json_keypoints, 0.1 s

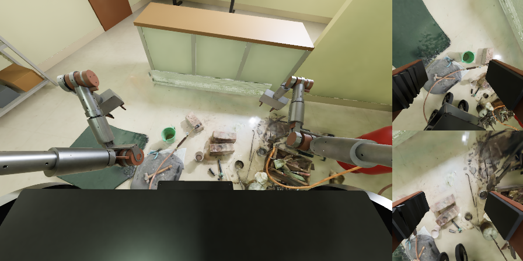R 745 -506 511, 23 -10 -97, -57 -82 -5, 72. L 588 441 649, 29 0 -96, 61 -77 19, 72. Base. Camera 154 -1 1230, 48 0 -88, 0 -100 1
{"right": {"points": [717.4, -494.1, 626.9, 770.7, -468.2, 512.9, 718.6, -543.9, 508.4]}, "left": {"points": [552.9, 441.3, 764.1, 615.9, 405.2, 658.1, 560.1, 476.2, 640.7]}, "base": [0.0, 0.0, 0.000]}

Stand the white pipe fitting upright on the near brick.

{"right": {"points": [721.2, -457.9, 580.2, 769.5, -436.1, 463.2, 708.1, -504.2, 461.1]}, "left": {"points": [552.8, 441.1, 764.1, 615.8, 405.2, 658.0, 560.0, 476.3, 640.7]}}
